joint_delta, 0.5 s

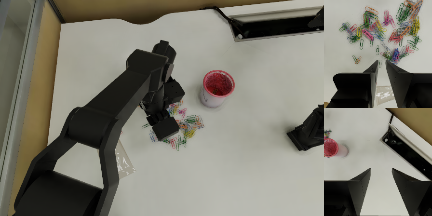R joints -31 82 81 -79 -16 -52, 255 -411 216, 30 15 -94, 37 -93 -3, 50. L joints -43 109 76 -58 0 44, 247 77 53, -1 0 -100, -100 -5 1, 17. Camera 49 141 598, 36 -16 -92, -43 -91 0

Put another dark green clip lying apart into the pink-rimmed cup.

R500500500500500500499 L536493412572488556501
